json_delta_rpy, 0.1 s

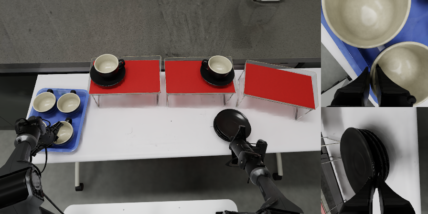R 311 -351 81, 64 -12 -76, -74 15 -65, 6. L 324 412 63, 14 11 -98, 82 -58 5, 8. Camera 1 0 936, 48 -5 -88, -4 -100 3

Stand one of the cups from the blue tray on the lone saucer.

{"right": {"position": {"x": -0.7, "y": 0.0, "z": 3.6}, "rotation": {"roll": -0.2, "pitch": -0.8, "yaw": 0.0}, "grip": 0.00}, "left": {"grip": 0.00}}
